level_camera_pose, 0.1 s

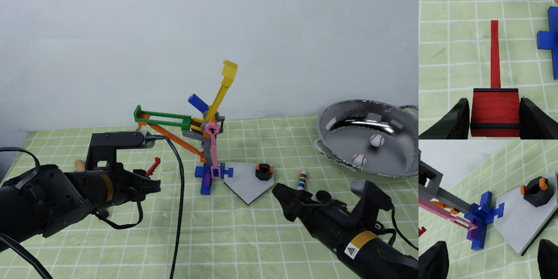R 126 419 264, -42 35 83, 71 70 6, 60. L -169 405 302, 12 76 65, 99 -7 -9, 33. Camera 547, -5 70 71, 100 7 0
R532605316458535583571570506060 L458601325512576565599493491033

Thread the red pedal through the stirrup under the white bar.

R531605316458535583571570507060 L465599322511578561599493490000
